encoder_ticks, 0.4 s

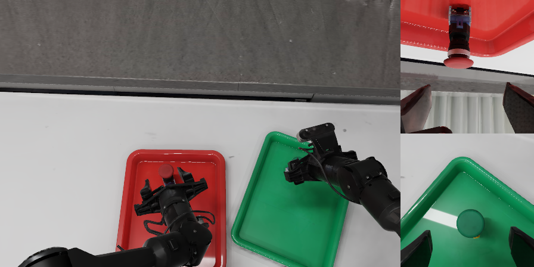R joints 19 82 -51 0 31 0, 334 -186 128, 49 17 -85, 31 -95 0, 72. L joints -60 95 -44 67 60 50, 289 138 117, 76 29 -58, -37 93 -2, 72. Camera 9 36 898, 46 3 -89, 2 -100 -2
2261,2976,1470,2044,2405,2042,72,1368,3126,1542,2808,2736,2611,72

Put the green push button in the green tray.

2262,2949,1435,2044,2471,2044,72,1368,3126,1542,2808,2736,2611,72
